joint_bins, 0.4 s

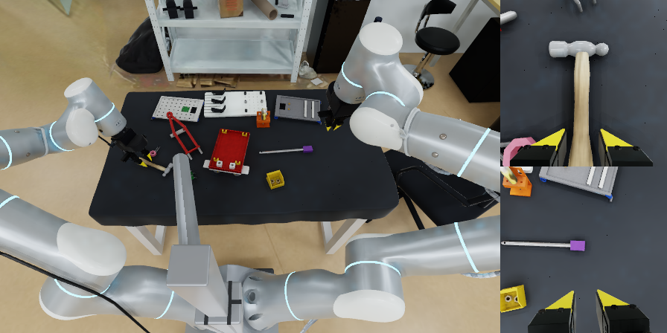R joints 72 2 -47 132 -48 21 36, 517 -329 252, 17 3 -99, 18 -98 0, 17. L joints 33 -20 -11 107 37 33 111, 517 382 17, -14 -34 -93, -92 39 0, 27. Camera -115 -42 965, 55 -1 -84, 1 -100 2

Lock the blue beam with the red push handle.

128 128 128 128 128 128 128 49 128 129 128 127 128 128 128 85
